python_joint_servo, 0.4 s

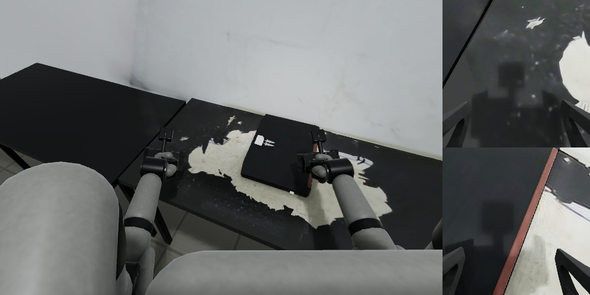R joints 6 13 1 -96 0 40 1, 589 -282 81, 73 -14 -67, -1 -98 19, 89. L joints 5 14 -1 -97 1 39 0, 598 266 90, 75 10 -65, -2 -98 -18, 89. Torso joints 720. Base. Camera 64 60 708, 68 0 -73, 0 -100 -1
right.servo_j([0.099, 0.232, 0.013, -1.682, 0.006, 0.702, 0.010])
right.gripper.move(0.089)
left.servo_j([0.086, 0.237, -0.015, -1.689, 0.020, 0.686, 0.004])
left.gripper.move(0.089)
torso.move(0.720)
base.move(0.000, 0.000, 0.000)

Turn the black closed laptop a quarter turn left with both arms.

base.move(0.017, -0.011, 0.024)
